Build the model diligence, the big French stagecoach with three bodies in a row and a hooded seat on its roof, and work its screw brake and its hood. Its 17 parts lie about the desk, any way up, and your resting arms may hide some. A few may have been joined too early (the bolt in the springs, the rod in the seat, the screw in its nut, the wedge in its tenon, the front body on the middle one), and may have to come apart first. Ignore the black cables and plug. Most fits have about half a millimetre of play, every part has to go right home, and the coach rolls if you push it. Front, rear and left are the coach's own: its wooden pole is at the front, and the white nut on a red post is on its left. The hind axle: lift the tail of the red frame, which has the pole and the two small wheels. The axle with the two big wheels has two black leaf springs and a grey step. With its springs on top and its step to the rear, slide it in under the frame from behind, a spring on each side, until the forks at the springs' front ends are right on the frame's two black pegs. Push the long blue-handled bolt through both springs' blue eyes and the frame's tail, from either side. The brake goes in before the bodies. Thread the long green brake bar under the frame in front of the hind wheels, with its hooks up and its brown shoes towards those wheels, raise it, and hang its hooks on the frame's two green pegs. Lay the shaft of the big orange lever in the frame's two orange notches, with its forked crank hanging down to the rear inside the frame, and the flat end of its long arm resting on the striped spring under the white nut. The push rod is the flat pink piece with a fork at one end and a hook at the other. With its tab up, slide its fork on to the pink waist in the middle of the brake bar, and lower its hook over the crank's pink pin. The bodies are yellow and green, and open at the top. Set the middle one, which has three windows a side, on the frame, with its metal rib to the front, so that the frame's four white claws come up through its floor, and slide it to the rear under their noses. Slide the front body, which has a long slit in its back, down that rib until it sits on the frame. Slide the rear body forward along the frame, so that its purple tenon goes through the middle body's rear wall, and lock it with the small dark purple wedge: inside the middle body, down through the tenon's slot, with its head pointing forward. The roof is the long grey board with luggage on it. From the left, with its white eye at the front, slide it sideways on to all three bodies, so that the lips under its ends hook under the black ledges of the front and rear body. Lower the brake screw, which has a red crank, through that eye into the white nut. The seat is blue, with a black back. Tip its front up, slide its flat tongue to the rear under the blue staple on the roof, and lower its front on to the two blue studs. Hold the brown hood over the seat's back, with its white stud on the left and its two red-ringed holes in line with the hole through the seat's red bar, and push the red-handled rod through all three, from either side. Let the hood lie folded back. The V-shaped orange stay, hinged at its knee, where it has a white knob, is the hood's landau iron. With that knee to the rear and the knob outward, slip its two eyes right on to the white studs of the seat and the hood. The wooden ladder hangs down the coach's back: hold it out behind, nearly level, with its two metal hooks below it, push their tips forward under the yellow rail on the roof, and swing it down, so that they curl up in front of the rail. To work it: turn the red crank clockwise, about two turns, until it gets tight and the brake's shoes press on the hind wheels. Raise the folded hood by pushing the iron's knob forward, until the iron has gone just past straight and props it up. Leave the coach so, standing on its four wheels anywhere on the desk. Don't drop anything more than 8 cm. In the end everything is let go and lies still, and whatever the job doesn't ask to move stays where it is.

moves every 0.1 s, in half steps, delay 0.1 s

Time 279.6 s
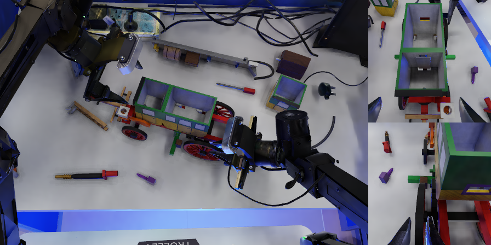C567 R530696315416549524527500596019 L487673342569569480471500404085

hold
hold
R516490497
R527482494
R530482488
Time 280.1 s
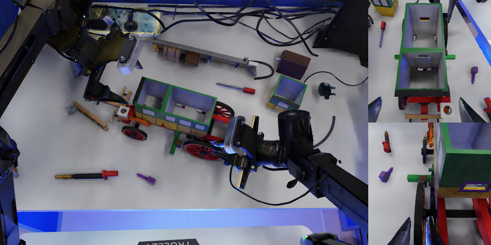C567 R533695315416549525528499596019 L487673342569569480471500404085

R523488486
R519492488
R516492491
R512492492
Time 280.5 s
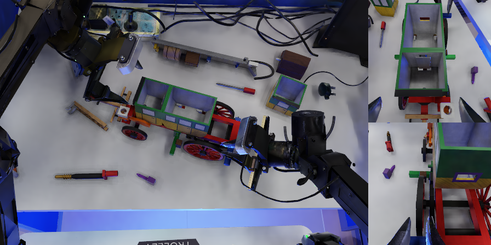C567 R537692314416549524528499596019 L487673342569569480471500404085

R512492492
R512492492
R512492492
R506496494
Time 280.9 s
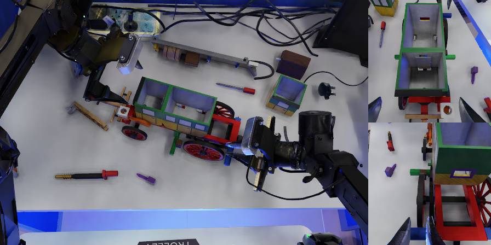C567 R539691313416549524527499596019 L487673342569569480471500404085

R503498495
hold
hold
hold
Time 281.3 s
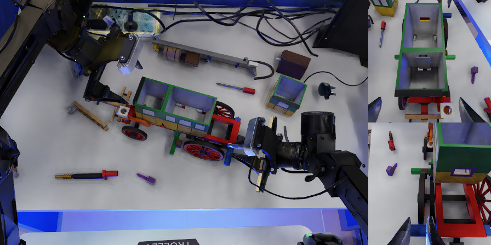C567 R540691313416549524527499596019 L487673342569569480471500404085

hold
hold
hold
hold
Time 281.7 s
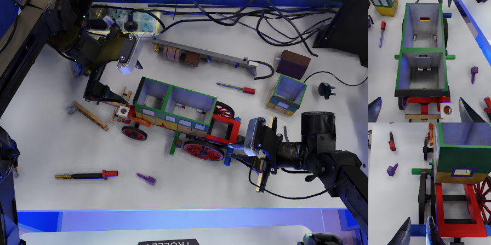C567 R540691312416549524527500596019 L487673342569569480471500404085

R512468513492516496540
R525438526486530494540
R534428533480538490540
R537438530474542489533
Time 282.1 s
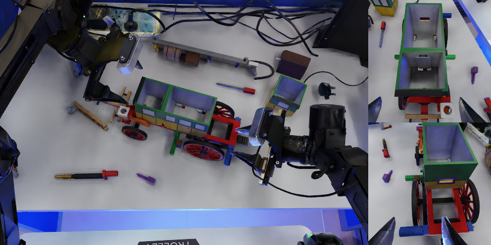C567 R543680317421552532539503592065 L487673342569569480471500404085

R536444528472542490520
R537446530474542489508
R539454530476542489500
R541460531476544489500
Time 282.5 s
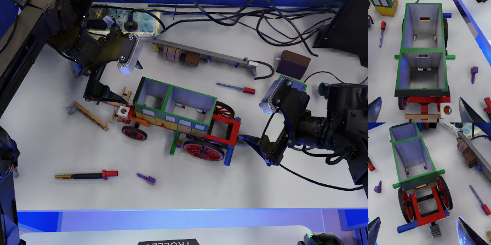C567 R549667322433561542560512579086 L487673342569569480471500404085

R541470531476544489500
R539474532476544489500
R539484532476544491500
R539490532478542490500
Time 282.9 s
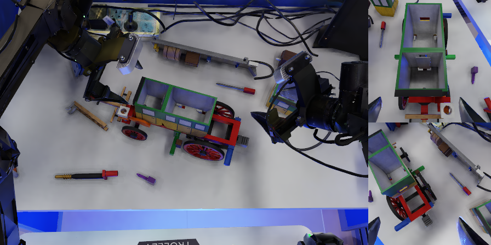C567 R555660329448570549579517559086 L487673342569569480471500404085

R539502532478542490500
R539510532477542488500
R539520532477544488500
R542526533480544490500
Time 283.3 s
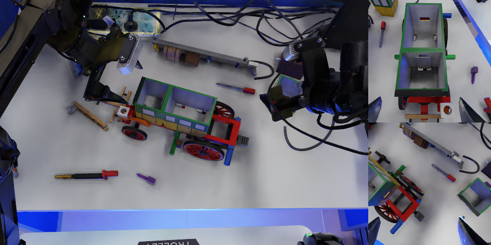C567 R561660335464580549592519535086 L487673342569569480471500404085

R542536533482544489500
R540544534482542489500
R540552534481542487500
R541558535484542488500
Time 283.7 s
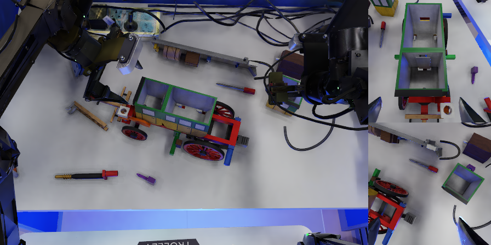C567 R567669340481588544598517509086 L487673342569569480471500404085

R541562535486542488500
R538564534486540488500
R531548524489530491500
R528548523491528490500
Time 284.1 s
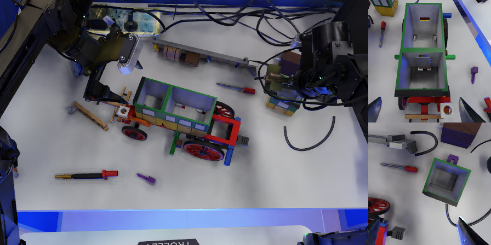C567 R572680345494593536598512487086 L487673342569569480471500404085

R529550525493528490500
R531552524491528490500
R521530514496518493500
R519524513498516492500
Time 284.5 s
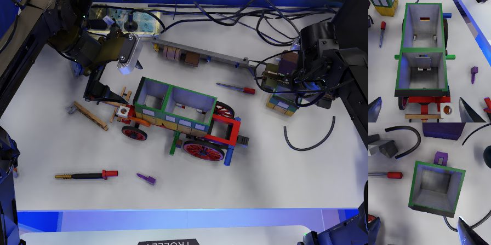C567 R575689348501595530596508473086 L487673342569569480471500404085

R519522515498516492500
R519528515497516490500
R518522511498514492500
R518516511500512492500
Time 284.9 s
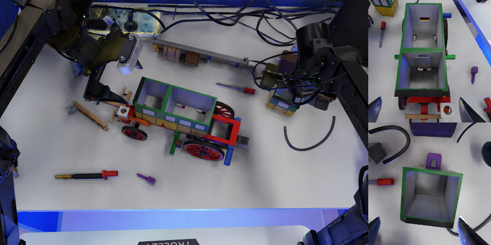C567 R577694350504596527594505466086 L487673342569569480471500404085

R516512510500510492500
R516512510500510492500
R515514508498510492500
R515514508498510492500
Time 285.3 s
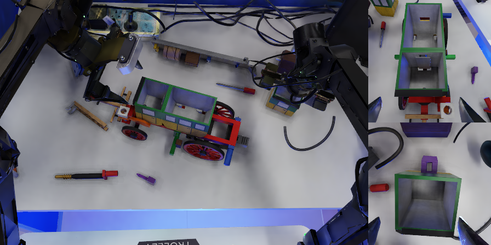C567 R578697351507597525593503462086 L487673342569569480471500404085

R514510506500508494500
R514504504500506494500
R511500503502504493500
R511500501500504494500
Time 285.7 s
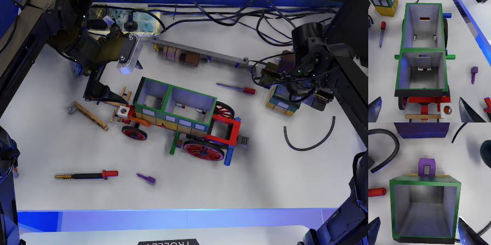C567 R578698352507597524592503460086 L487673342569569480471500404085

R511500501500504494500
R511500501500502494500
R509500501
R504500501
hold
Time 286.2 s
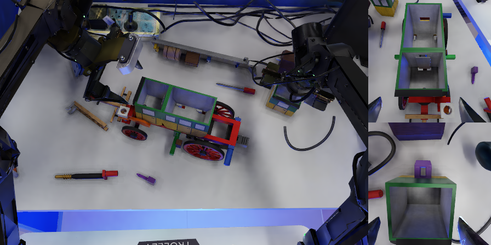C567 R580698352510597524591501459086 L487673342569569480471500404085

hold
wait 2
R503516503
R504530507
R505536509
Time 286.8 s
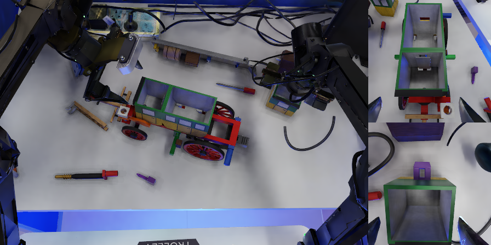C567 R580700352510597524591500459086 L487673342569569480471500404085

R503530510
R503524510504500499500
R502514506
R501512504
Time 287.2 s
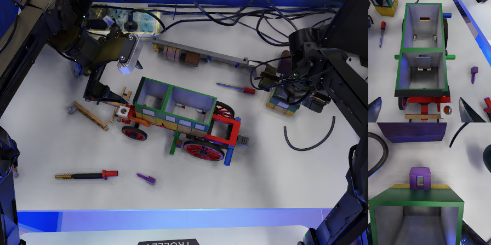C567 R581705354511596524591500459086 L487673342569569480471500404085

R501514504
R503518503
R503518503
R501516504
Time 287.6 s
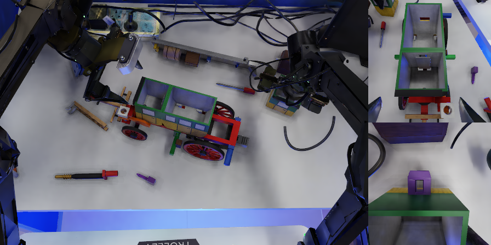C567 R581707354511596525591500459086 L487673342569569480471500404085

R501512502
R500506500
hold
hold
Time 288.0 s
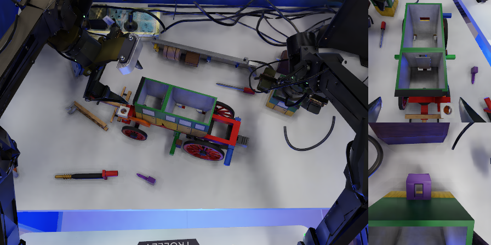C567 R581708355511596525591500459086 L487673342569569480471500404085

hold
R500502500501500502460
R500502500501500502460
R500500500501500502460
R500500500500498500460
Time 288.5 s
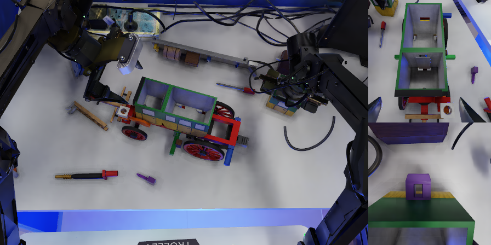C567 R581709355511596525591500459070 L487673342569569480471500404085

R500500500500500500460
R500500500500500500460
hold
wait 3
R500478500 L477518507503500510460
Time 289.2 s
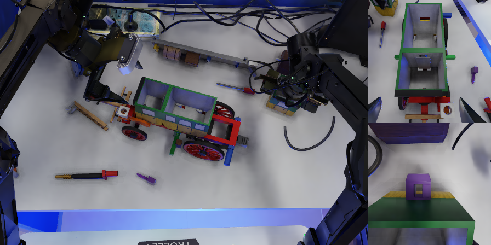C567 R581709355511596525591500459070 L487673342569569480471500404085

R500456500 L452536515506500519460
R498446501 L442544516507500523460
R491452497503490501490 L444554516507500523474
R485466486500482500490 L448560516507500521487
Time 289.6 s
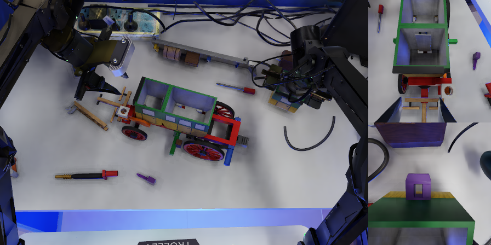C567 R581702355510596525592501460070 L479680345562576482472500404030

R483472485498478501490 L455556516509500520500
R478474484498472501490 L455560516509500520500
R475474481500466500490 L455566516509500520500
R478478484502472499490 L463552516507500517500
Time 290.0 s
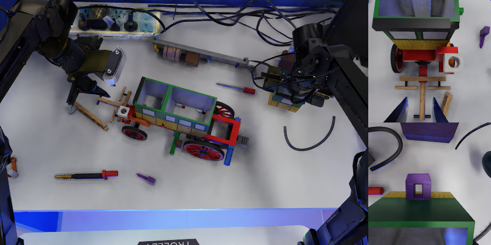C567 R578697352506596526597501475070 L471691347553583485472500404027

R475478481500468500490 L476548512504502513500
R470474478499462498490 L485550507503502510500
R465470475500456500490 L498554501502502508500
R464472473500454500490 L510550499
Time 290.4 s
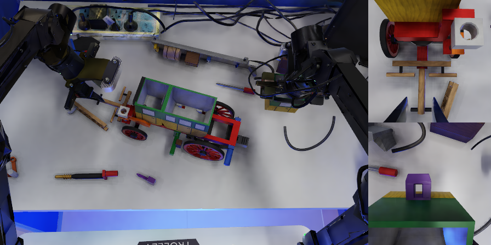C567 R573693348500596527600501497070 L469700348549586486472500404027

R466476473499454498490 L518546498
R466476471499454498490 L520544498
R466476473500456500490 L511528501
R466476471498456501490 L501514504
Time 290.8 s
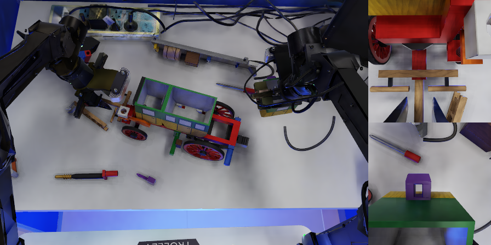C567 R567689343494596526597500525070 L473707347549586486470501404027

R466478471498454501490 L497506503
R464478472500454500490 L496506501
R465478475503454501490 L494504500
R465478475501454502490 L494504500
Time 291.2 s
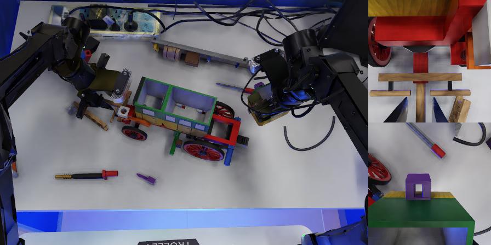C567 R561686338487596523586500550070 L473707347549586486471501404027

R464480473501454502490 L496504499
R464480472501454502490
R462482472501454502490
R464484473500456500490
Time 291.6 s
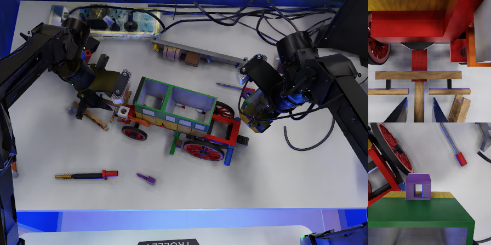C567 R556684333481596518569500572070 L472708347548587486471501404027

R464484473501456502490
R464482472501454502490
R464484472501454502490
R466486471501454502490
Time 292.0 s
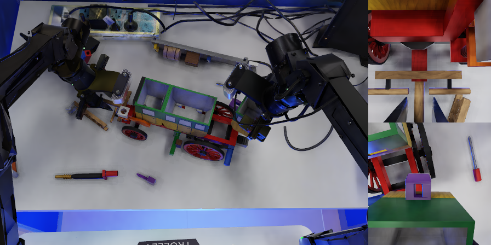C567 R550682328477597513546499589070 L472708347547587486471501404027

R469498476499462503490
R471506482499472503490
R480506490499484503490
R487512493499492503490
